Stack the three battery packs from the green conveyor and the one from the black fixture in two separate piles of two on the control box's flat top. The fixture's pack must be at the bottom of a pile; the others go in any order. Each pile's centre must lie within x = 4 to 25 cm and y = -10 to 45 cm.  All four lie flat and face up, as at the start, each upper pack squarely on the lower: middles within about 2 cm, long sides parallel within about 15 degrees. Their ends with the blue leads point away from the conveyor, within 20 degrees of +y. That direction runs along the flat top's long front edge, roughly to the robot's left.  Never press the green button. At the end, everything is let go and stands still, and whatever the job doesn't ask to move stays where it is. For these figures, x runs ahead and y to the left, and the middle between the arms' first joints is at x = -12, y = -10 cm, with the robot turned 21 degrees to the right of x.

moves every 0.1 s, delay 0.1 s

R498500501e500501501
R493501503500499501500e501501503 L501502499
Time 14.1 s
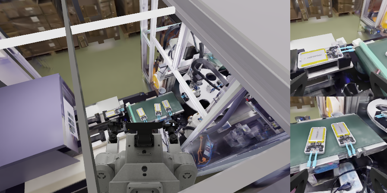C557 R558822392499538592600497503089e556809234 L432817393496533594600501504090e442809234

R486503508500498502500e503503508 L501502499
R478503513500496503500e506506513 L500502499
R472502517500495503500e507508518
R467502519499495503500e509509522
R462503521499494504500e510509526
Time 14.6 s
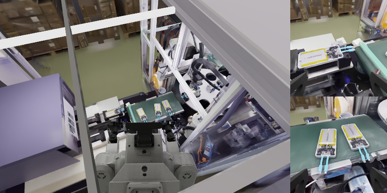C557 R548823398492539592600500509089e558811239 L432817393496533594600501504090e442809234

R458503522499493504500e511509529
R458504522499493502500e513509532
R456505522499492501500e513508534
R456505520498491501500e514507535
R459506518498492500500e514506535
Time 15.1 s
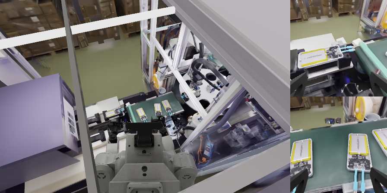C557 R525826408478540589597505522089e564815254 L432817393496533594600501504090e442809234

R460506516498492499500e514505535
R463508514498492498500e514503534
R467509511497493497500e514502533
R472510510497494496500e513501531
R477510508498494496500e512500528
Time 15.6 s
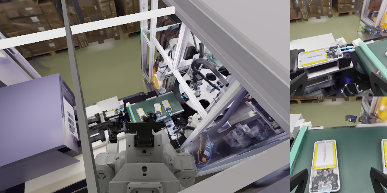C557 R505831414467545583594504535089e570817271 L432817393496533594600501504090e442809234

R480510507498495497500e511499525
R485510505498496497500e510498521
R489509503498497497500e508498516
R493506502499498498500e506499511
R496504500e503499506
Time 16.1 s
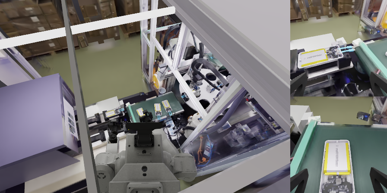C557 R496835417463549579591500542089e574817282 L432817393496533594600501504090e442809234

R499503499e501500501
R500502498
R499502498
R499502497
R499501497
R499501498
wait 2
R498504502499500499500 L501500500
R497509504497500498500
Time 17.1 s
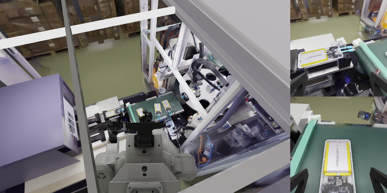C557 R495836417463550578590499543089e575817284 L432817393496533594600501504090e442809234

R495517509495500498500 L501501501499500500500
R493519514495500498500 L501501501498500500500
R492519516495500498500 L502502500497501500500
R492519514495500498500 L504502501497501500500e492501503
R493515512496500498500 L505502501496501500500
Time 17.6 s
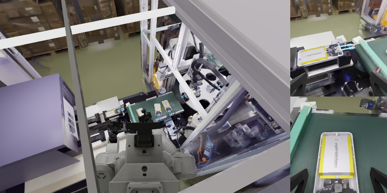C557 R494846422466558574591498542089e571817289 L432818393496536593600500504090e442810234

R493512509496500498500 L504502501495501500500
R495508507 L504502501495502500500
R496505505498500500500e500499510 L505501502495502500500
R497504503498500500460e503498509 L506502502494502501500
R499503504499500499460 L508502502494502500500
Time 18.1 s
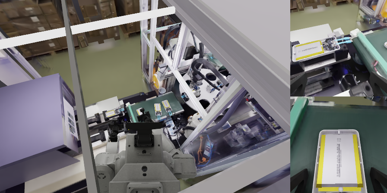C557 R490851424467563571590500543082e568817294 L435821393499545589600501501090e440811237

R502502504500500499475 L507502502494502500500
R503501502500500500483 L506502501493502500500
R503502501500500500482 L507502501493502500500
R503502500500500499482 L507501502494502500500
R503497501 L507502502494502500500
